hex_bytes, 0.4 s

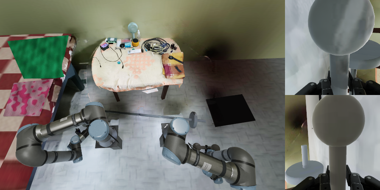R 659 1426 160, 6 40 91, -3 92 -40, 33. L -551 1388 389, 42 38 82, 8 -92 38, 33. Camera 1469, -1 88 48, 100 1 0

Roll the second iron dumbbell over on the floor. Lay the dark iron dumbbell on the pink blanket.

7BF8188257FA7DD812FFE7FC83B7F27EC7F8810FFD
